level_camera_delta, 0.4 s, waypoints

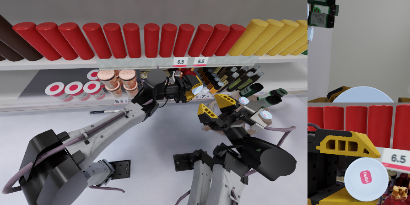R 219 265 155, -53 -20 83, 85 -5 53, 74. L 186 270 219, 99 -6 14, -8 -99 15, 46. Camera 572, 3 87 48, 100 -4 0

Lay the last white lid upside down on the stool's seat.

R491506518496499504501 L500500500500500500489
